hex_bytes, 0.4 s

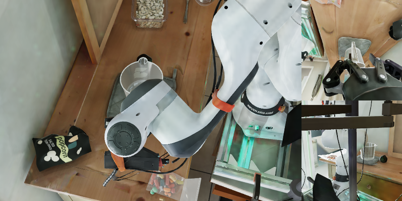R -49 962 471, 1 85 53, -100 -1 4, 60. Camera 1122, 0 87 49, 100 0 0

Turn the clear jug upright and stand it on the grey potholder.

8087FB8087F180B7F74FB
